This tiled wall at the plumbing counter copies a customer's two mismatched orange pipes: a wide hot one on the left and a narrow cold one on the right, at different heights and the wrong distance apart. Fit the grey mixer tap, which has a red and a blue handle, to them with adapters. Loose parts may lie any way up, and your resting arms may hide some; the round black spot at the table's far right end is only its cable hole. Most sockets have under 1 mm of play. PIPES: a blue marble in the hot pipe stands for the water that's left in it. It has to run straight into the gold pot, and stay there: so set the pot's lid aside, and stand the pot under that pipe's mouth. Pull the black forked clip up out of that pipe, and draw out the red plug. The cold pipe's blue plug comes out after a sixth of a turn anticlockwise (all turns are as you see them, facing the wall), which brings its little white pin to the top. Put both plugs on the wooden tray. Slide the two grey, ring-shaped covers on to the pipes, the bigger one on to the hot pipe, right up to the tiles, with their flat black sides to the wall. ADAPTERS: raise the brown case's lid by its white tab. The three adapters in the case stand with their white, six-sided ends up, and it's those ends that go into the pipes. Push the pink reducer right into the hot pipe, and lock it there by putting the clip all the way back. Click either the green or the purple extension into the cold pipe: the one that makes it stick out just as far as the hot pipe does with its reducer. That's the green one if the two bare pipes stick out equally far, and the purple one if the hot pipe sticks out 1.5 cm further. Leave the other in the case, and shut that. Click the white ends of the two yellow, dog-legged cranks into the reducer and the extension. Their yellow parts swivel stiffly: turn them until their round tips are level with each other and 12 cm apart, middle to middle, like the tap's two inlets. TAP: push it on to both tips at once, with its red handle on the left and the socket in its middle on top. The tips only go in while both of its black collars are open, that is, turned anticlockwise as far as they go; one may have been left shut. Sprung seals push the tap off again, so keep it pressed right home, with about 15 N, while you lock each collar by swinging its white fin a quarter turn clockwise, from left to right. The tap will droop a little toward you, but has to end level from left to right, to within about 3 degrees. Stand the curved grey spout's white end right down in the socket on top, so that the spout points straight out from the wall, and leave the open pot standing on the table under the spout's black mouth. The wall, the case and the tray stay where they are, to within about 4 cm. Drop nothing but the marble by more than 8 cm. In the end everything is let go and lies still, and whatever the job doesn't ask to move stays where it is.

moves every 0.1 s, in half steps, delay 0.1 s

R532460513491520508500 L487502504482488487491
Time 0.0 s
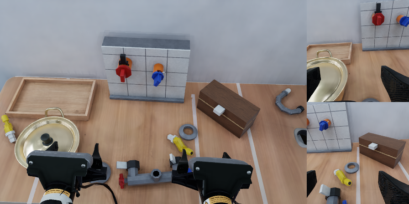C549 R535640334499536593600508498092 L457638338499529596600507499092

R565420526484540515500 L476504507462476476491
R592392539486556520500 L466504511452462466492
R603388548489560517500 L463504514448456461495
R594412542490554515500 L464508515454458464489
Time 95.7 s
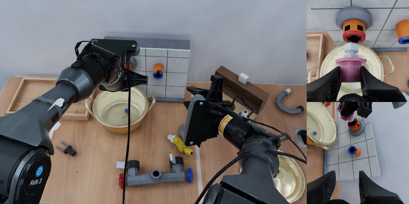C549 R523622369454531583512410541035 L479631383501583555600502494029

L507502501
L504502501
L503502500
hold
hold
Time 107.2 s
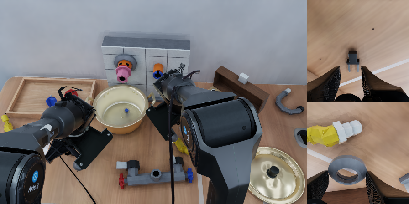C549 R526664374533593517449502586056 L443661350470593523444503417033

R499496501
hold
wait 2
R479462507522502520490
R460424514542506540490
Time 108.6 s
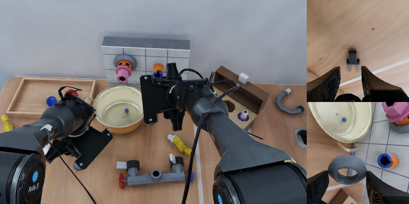C549 R507635380481573565499433575056 L444661350470593523444503417033

R480472528523554570490
R493472527522558568490
R494474528515560569490
R491478528509558569490
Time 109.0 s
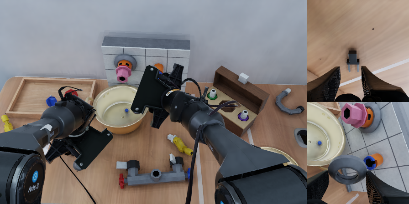C549 R505631383478557579545435561056 L444661350470593523444503417033

R491484525505558571490
R496498521501560569490
R504512516497562568490
R513520510494564565490
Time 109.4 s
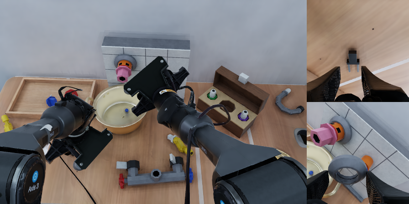C549 R504629386482548586583461539056 L444661350470593523444503417033

R521528504492566561490
R525534497492568558490
R527528516494552542490
R524520536495538527490
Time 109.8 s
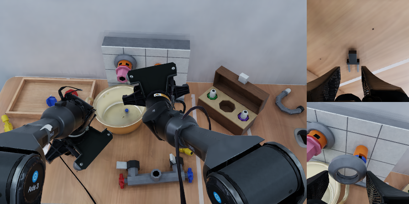C549 R506634385496548587599493508056 L444661350470593523444503417033

R517510534498520513490
R514504520500512503490
R513504510501506499490
R511504506
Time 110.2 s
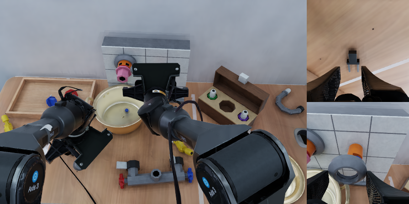C549 R507635388499549587600499502056 L444661350470593523444503417033

R511504506
R511504506
R508504506
R506502503
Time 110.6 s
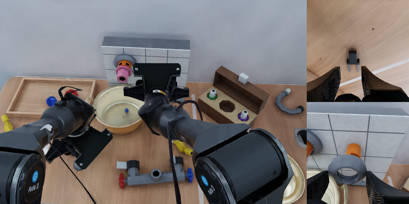C549 R508635389500549587600499500056 L444661350470593523444503417033

hold
hold
hold
hold
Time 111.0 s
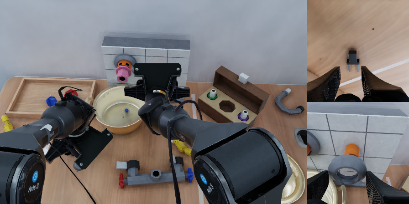C549 R508635389501549587600498500056 L444661350470593523444503417033

R500502503
R503502506497500500490
R503502509
R501500510
R497502511496500501490
R496504513
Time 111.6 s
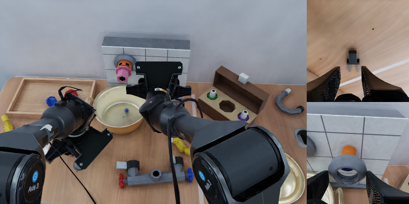C549 R509635391503549587600497499056 L444661350470593523444503417033

R494504511
R491506511506500503490
R487504513514500500490
R490502510513500502490
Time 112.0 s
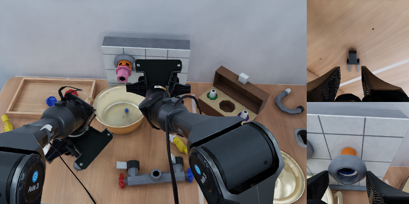C549 R508636393503547588600498498056 L444661350470593523444503417033

R496500510520504500490
R496500510527506499490
R498498513521506499490
R501498513513502499490
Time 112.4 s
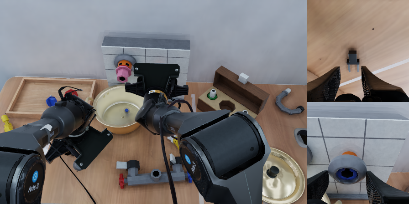C549 R508636395506537593600498494056 L444661350470593523444503417033

R501498513
R500498508
R500498511
R500496514
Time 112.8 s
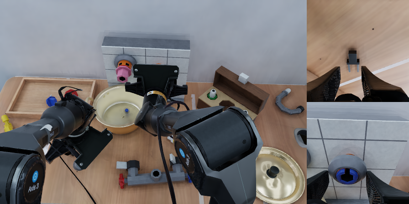C549 R509637397506535593600497495056 L444661350470593523444503417033

R501498516
R501498516
R500498517
R498498516
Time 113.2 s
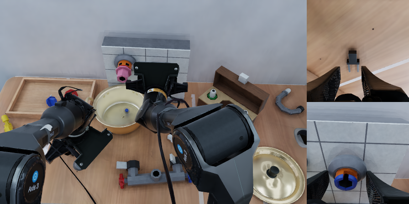C549 R509636399507534594600497494056 L444661350470593523444503417033

R500496514
R501494516
R501494513
R500494508
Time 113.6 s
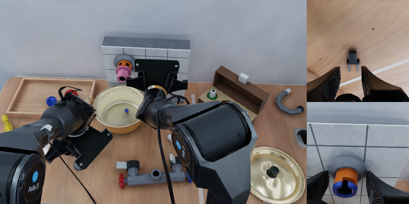C549 R509637401506535593600498494056 L444661350470593523444503417033

R501494507
R501494507
R501494507
R501494507
R501494507
R501494507
R500494506
R500496503 L497518500
R501498501 L497536500500502500500
R501498501500500500521 L496544501
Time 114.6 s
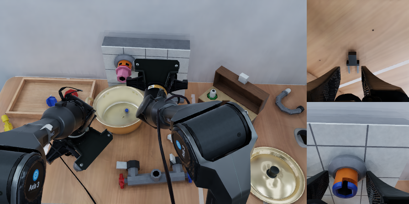C549 R509637401506535593600497494056 L444664350471593522443502418033

R501498501500500500521 L491542506
R500498500500500500517 L491534508
L491528508
R496494467 L496514507
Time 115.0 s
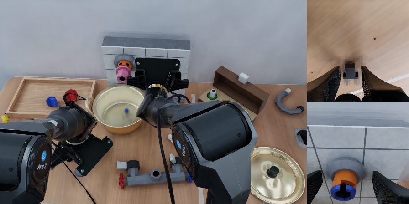C549 R510636402507535594600498494075 L443670350471593523443502418033

R496488439499502501500 L496506504
R529502413490516510492 L497500503501502501467
R563518402484532518492 L497500503500502503467
R608528430483550522483 L497498503500502503482
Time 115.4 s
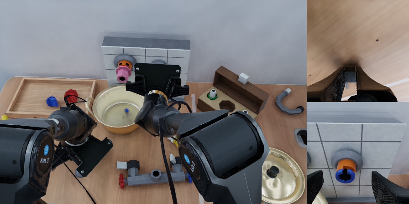C549 R512636391511539592599501488068 L443671350471593523443502418014

R636532459486560525487 L497498503501500501486
R646536494486558514483 L499498501500500500486
R644542516483550503488 L499500501500500500486
R635548535482542490481 L499482501
